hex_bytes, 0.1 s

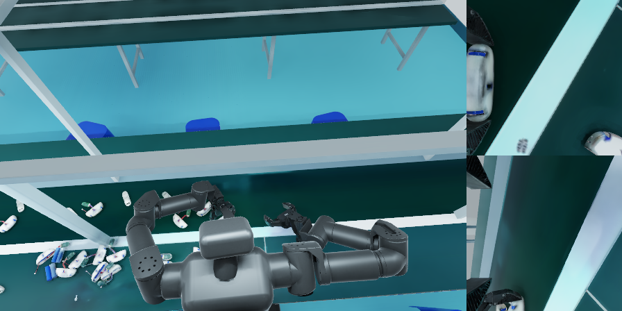R 165 1267 477, -40 70 60, -83 -1 -55, 108. L -79 1390 468, 14 97 -20, -83 0 -55, 96. Camera 1388, -2 84 54, 100 2 0

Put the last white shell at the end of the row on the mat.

800800800800800800000821802799800800800400
